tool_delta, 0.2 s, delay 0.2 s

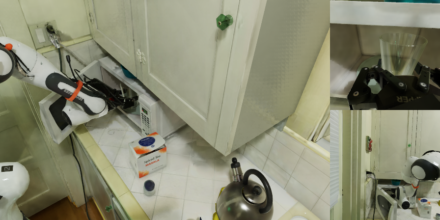R -164 794 1043, 69 17 71, 72 -2 -69, 78. Camera 944, 0 65 76, 100 0 0

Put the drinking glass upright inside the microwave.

R473495560501494502460
